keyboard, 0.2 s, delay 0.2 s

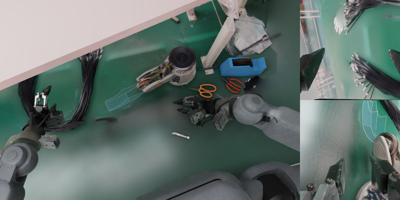R 113 924 231, -69 70 21, -45 -63 63, 38. L -379 860 258, 2 55 84, -6 84 -54, 88. Camera 1063, 0 96 27, 100 0 0

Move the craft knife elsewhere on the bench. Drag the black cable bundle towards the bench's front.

R> a7 f11 s11 i5 q12 l7 x1 L> d10 f21 w24 k2 e10 j11
